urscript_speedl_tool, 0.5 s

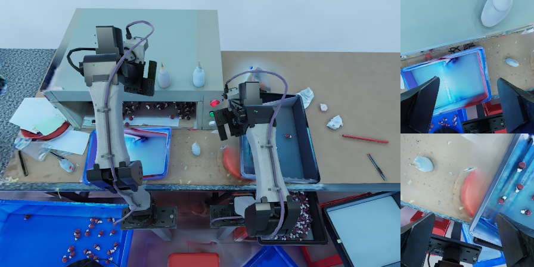R 131 701 415, -18 86 48, 94 1 33, 86. L -184 567 495, 16 76 63, 97 -1 -23, 80. Camera 926, 2 87 50, 100 -2 0

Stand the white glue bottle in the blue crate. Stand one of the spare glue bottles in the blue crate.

speedl(in_tool([-0.068, -0.161, 0.181, 0.56, 0.31, -0.58]), a=5) # right
rq_move(22) # right
speedl(in_tool([0.055, 0.008, 0.020, -0.14, 0.17, 0.10]), a=5) # left
rq_move(26) # left
